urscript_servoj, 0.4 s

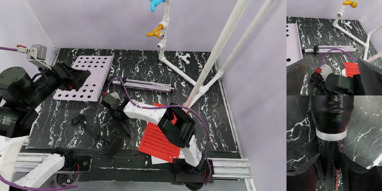R joints 60 118 86 -38 8 25, 230 70 26, 30 21 -93, 56 -83 -1, 32. L joints -12 50 73 -31 14 -22, 266 195 404, 90 -42 -14, -34 -85 41, 86. Camera -89 -39 878, 49 -1 -87, 2 -100 3
servoj([1.0491, 2.0675, 1.5014, -0.6651, 0.1465, 0.4413]) # right
rq_move(159) # right
servoj([-0.2052, 0.8792, 1.2760, -0.5452, 0.2415, -0.3906]) # left
rq_move(0) # left

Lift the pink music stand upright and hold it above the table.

servoj([1.0633, 2.0611, 1.4717, -0.6668, 0.1758, 0.4694]) # right
rq_move(88) # right
